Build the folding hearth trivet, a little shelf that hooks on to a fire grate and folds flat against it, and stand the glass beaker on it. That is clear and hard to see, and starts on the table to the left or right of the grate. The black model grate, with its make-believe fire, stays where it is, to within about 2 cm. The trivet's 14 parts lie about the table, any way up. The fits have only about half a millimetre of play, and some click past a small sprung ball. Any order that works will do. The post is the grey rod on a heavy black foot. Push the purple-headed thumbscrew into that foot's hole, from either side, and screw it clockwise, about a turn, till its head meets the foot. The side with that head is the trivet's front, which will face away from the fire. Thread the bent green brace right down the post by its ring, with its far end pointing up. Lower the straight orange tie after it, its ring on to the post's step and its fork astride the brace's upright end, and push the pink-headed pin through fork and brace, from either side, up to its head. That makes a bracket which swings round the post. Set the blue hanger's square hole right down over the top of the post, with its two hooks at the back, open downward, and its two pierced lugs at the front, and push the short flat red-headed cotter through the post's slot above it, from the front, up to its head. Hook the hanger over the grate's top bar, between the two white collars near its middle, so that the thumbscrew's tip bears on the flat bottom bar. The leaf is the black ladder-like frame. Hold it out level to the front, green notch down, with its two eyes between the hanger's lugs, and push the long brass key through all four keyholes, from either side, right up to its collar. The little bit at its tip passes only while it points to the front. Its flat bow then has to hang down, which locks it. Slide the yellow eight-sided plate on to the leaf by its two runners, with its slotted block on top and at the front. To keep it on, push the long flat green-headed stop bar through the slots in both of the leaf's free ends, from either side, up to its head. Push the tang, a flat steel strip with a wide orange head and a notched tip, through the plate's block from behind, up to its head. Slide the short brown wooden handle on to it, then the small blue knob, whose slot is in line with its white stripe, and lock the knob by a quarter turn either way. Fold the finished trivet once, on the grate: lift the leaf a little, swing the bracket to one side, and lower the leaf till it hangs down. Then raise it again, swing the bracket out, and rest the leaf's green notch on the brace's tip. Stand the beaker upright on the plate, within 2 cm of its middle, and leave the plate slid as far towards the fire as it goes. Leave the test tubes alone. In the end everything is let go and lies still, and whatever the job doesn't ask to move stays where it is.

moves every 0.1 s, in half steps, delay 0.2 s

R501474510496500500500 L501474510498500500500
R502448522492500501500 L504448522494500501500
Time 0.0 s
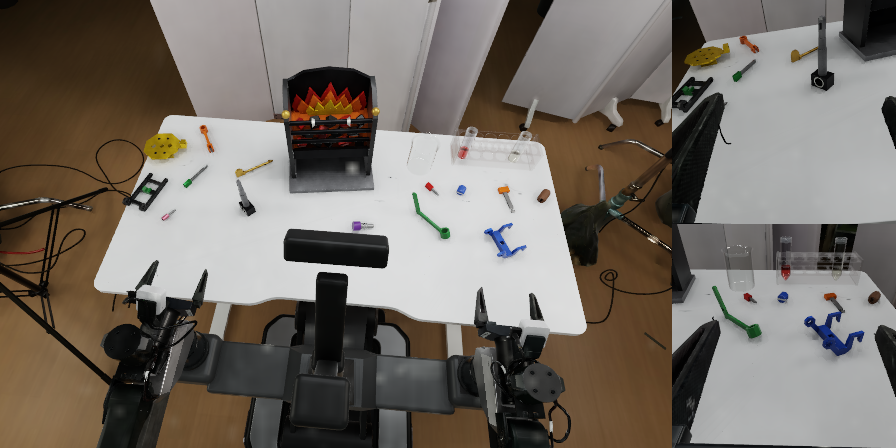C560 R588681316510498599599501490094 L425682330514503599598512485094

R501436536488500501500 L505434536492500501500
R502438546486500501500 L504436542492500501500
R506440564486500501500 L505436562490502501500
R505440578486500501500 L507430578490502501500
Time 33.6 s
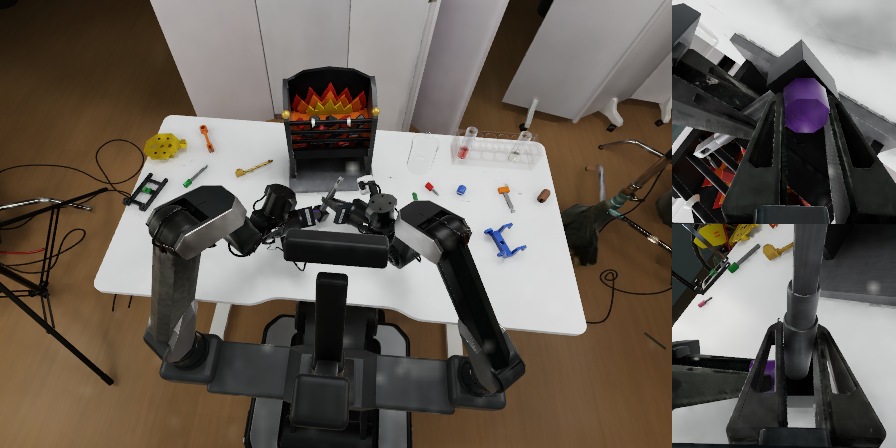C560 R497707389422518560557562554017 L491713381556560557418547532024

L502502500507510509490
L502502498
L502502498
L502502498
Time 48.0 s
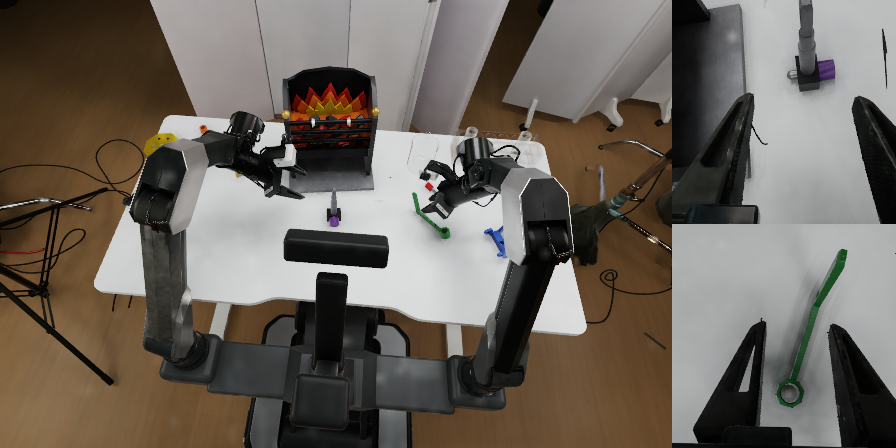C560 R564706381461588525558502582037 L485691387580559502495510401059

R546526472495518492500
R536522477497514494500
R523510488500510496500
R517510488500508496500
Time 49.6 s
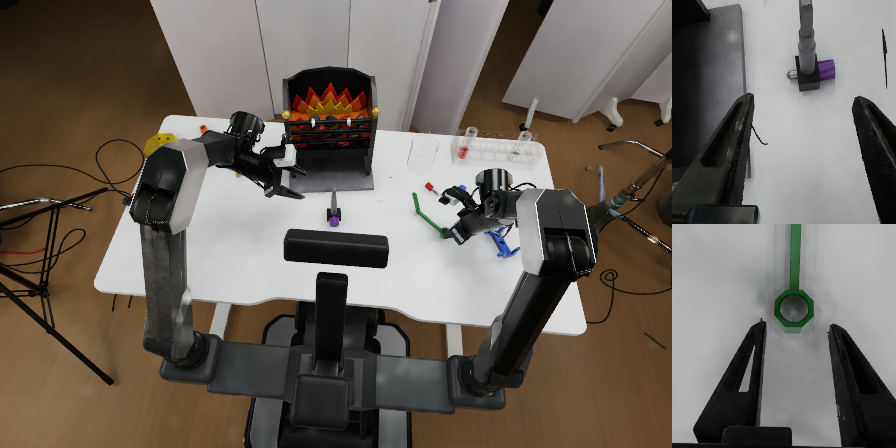C560 R578716371475593528574500567037 L485691387580559502495510401059

R504496504
R504498502
hold
hold
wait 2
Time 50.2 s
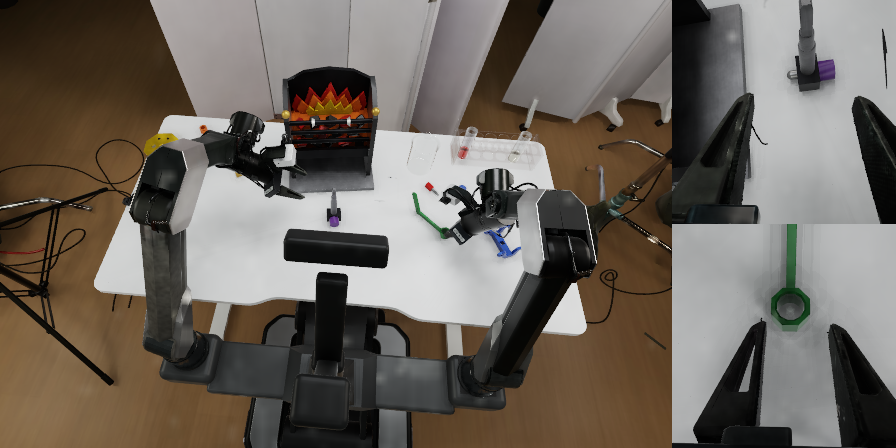C560 R578716371475592529575500567037 L485691387580559502495510401059

R494512503498498500500
R488522503
R486528501496498500500
R486528495494498501500
R490524497
R492520499
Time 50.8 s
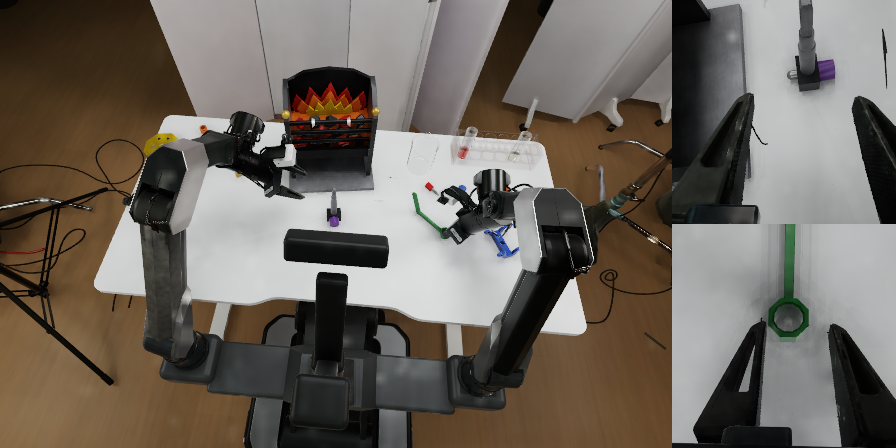C560 R577719372475593528574500567037 L485691387580559502495510401059

R492520501
R492520499
R492520499
R494516497
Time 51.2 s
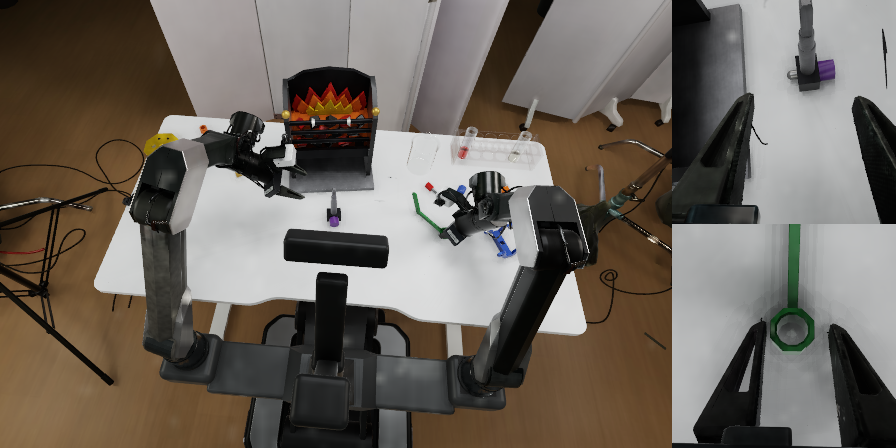C560 R576721373475593528574500567037 L485691387580559502495510401059

R496510496
R496506496498500500463
R496504496498500500463
R498504496498500500476
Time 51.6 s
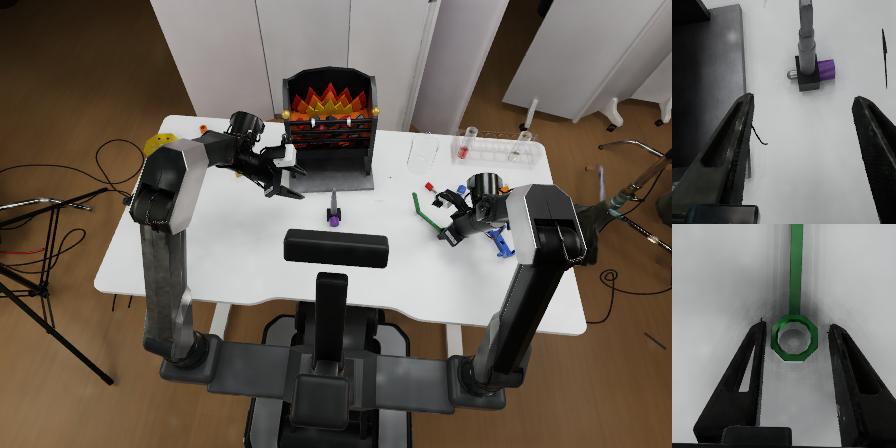C560 R576723373475593528574500567025 L485691387580559502495510401059

R498504496498500500476
R498504496498500500476
R498504496
R498504498
R498504498
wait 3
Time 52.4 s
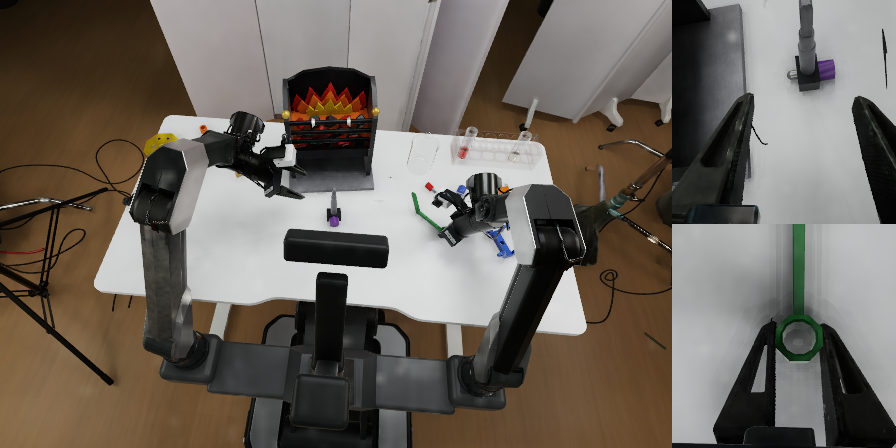C560 R575723373475593528575500567025 L485691387580559502495510401059

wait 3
R492484497500492504490
R486464495503486506490
R475462494505478512490
R470464501509472515490
R468470499510470517490
R468474497510470517490
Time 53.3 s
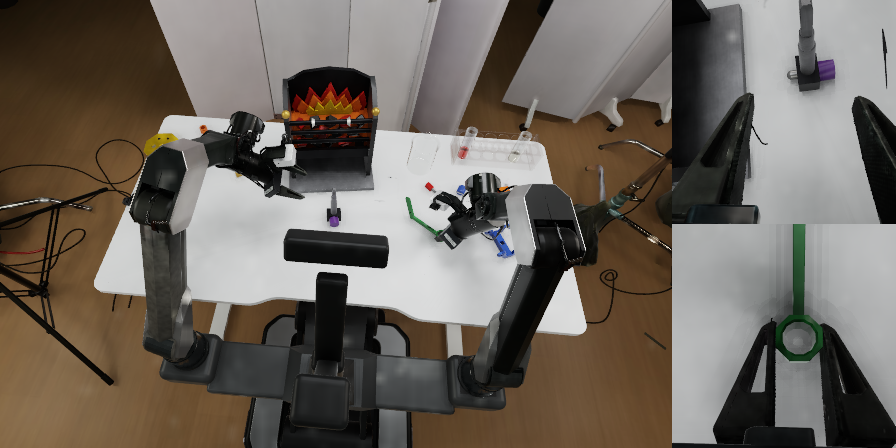C560 R570721369464591521563507577025 L485691387580559502495510401059

R466474497510468517490
R466472497510468517490
R466474499507470515490 L513502487510506499500
R466476497507470515490 L526502476520514498500
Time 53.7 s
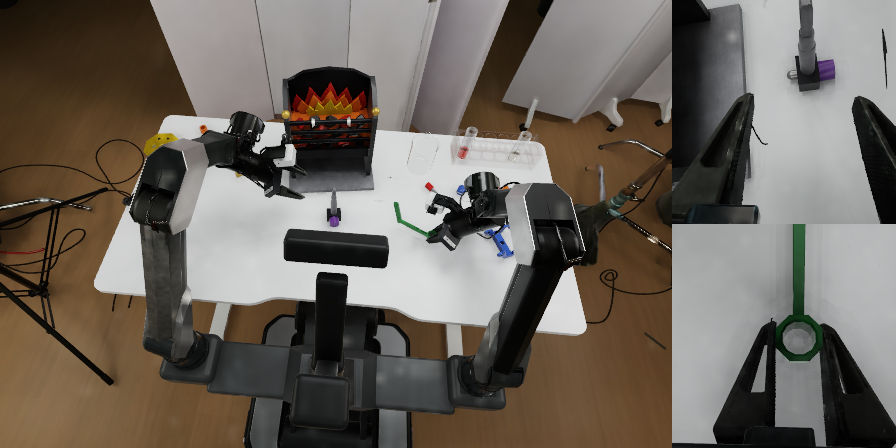C560 R563717366449585514542511590025 L485691387580559502495510401059

R466476497510468517490 L538506458526522498490
R466476497510470517490 L546504452530524497490
R466474497508470517490 L548506450530526497487
R466474497508468517490 L548506450532526497492
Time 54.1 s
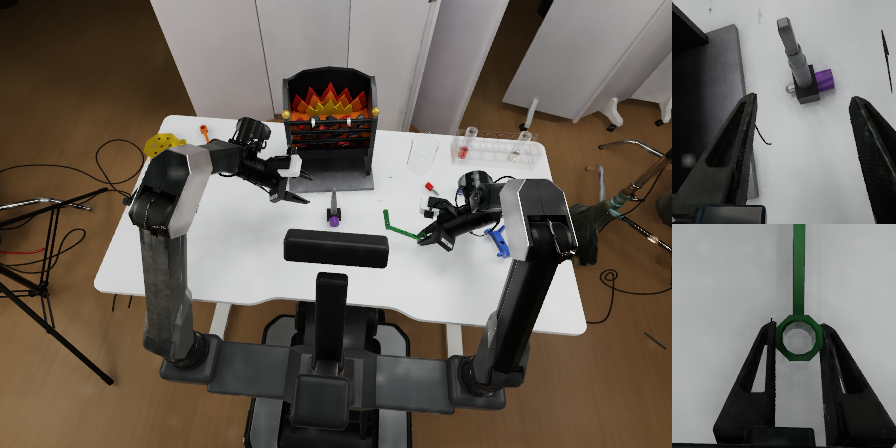C560 R555715363438578503520512597025 L490692382582558502484526405050

R466476497508470517490 L548508450532526497489
R466478497508470517490 L548508448532526497492
R465478495508468517490 L548506450530526497489
R465478495508468517490 L548506450530526497492
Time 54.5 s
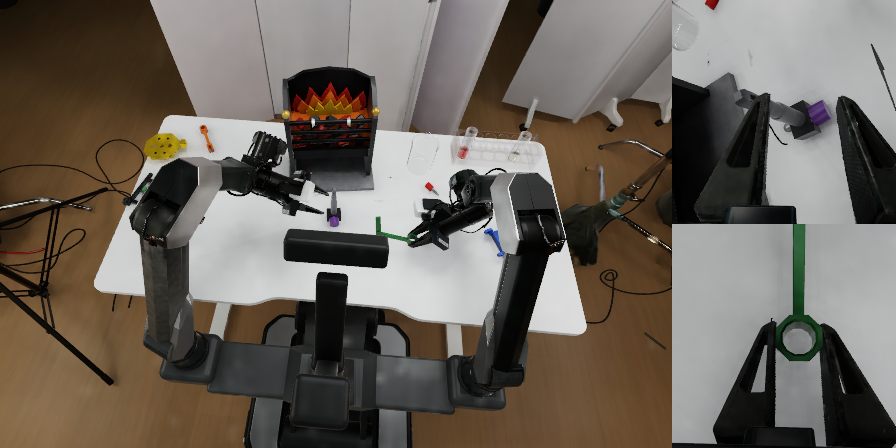C560 R548712360430570489495511599025 L500694373583555500469547417036

R463476495508470517490 L550506449532526497493
R464476497508470517490 L548506448532526495500
R463478495510470519490 L548508448530526495500
R466480497508472517490 L544512452528524498500
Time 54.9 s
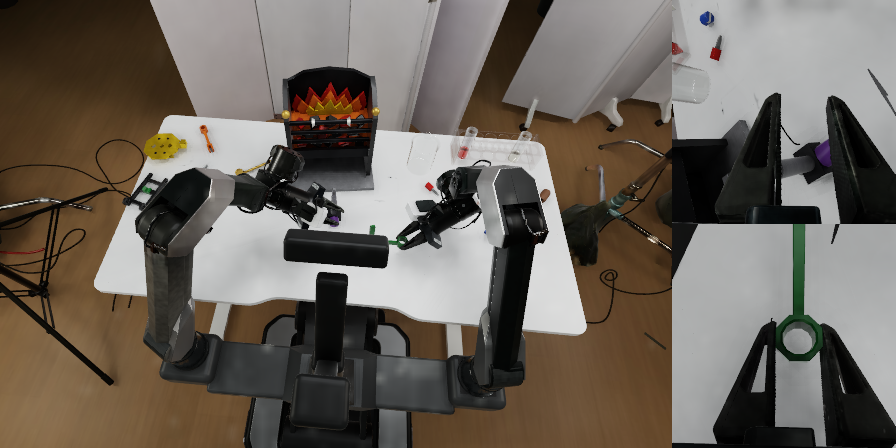C560 R541709357426562473471507596025 L509695365584554498458564436026

R478484500505482510490 L529510467518516500500
R486484505507488507490 L526508472514512499500
R488484505509490507490 L526506474516512499500
R488484503507492507490 L526506472516514499500
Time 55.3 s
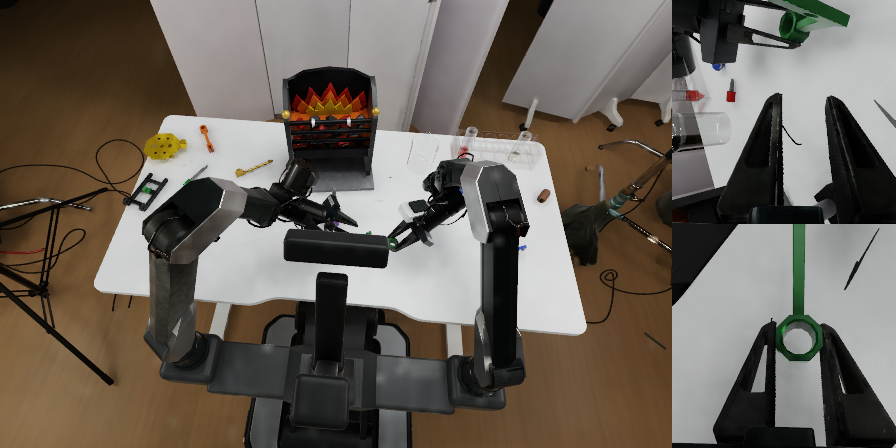C560 R536708355426556462456503590025 L516695358585552496452574453026

R490486503507492507490 L520506476512512499500
R495488507507496505490 L511504485506506499500
R497490508506500503490 L509506487506504501500
R499488508506500501490 L511504489508506501500
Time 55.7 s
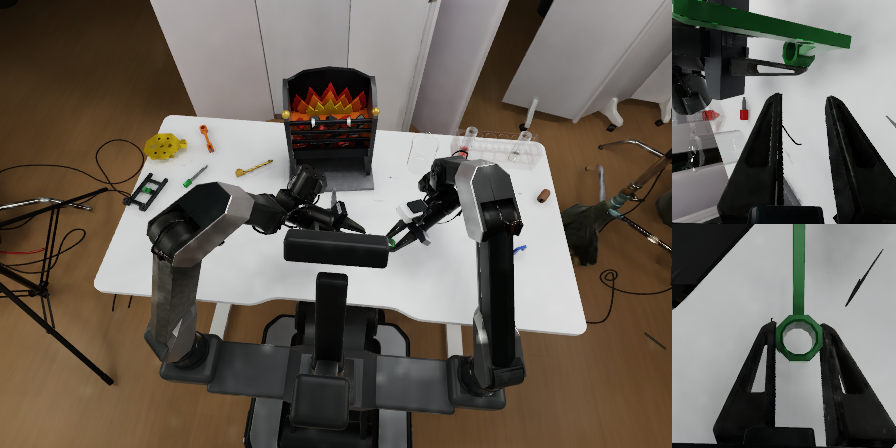C560 R534707355427554459452501588025 L519696355585552494450577461026

R501488508 L513504485508508499500
R501488508506500501490 L513504485508506499500
R501490508506502501490 L513502487508506499500
R501492506 L511504487506506499500
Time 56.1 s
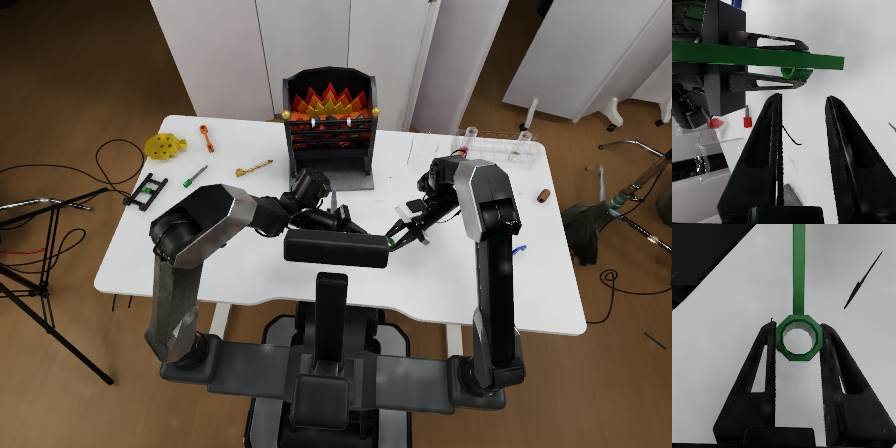C560 R534707355426554459452500587025 L521696353585552494449580468026

R502494504 L505504493
R502496502 L504502496
hold
hold
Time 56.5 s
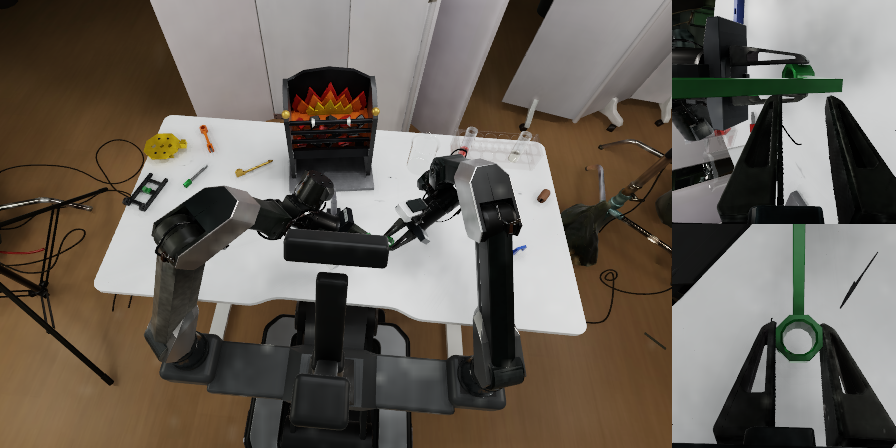C560 R534707355426554460452499588025 L522697352585552493448580470026

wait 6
L508510497502502498500
L516518497504504496500
L518524494502504498500
L512518497502504498500
